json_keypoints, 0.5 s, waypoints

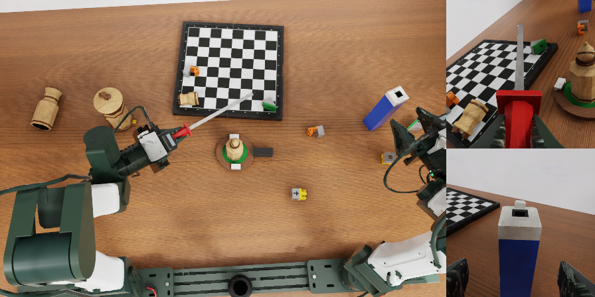R 318 -381 143, 93 37 -8, 37 -93 4, 63. L 322 121 107, 53 -81 -24, -84 -45 -31, 20. Camera 8 26 895, 33 0 -94, -5 -100 -1
{"right": {"points": [206.4, -425.1, 152.9, 302.0, -342.3, 141.3, 333.0, -419.7, 144.3]}, "left": {"points": [258.2, 219.0, 135.7, 305.1, 112.4, 100.6, 338.4, 130.4, 113.0]}}

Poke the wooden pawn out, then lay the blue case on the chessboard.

{"right": {"points": [257.5, -409.9, 135.4, 350.6, -323.7, 126.5, 384.1, -401.2, 126.2]}, "left": {"points": [258.2, 219.0, 135.7, 313.4, 116.9, 103.8, 330.2, 125.9, 110.1]}}
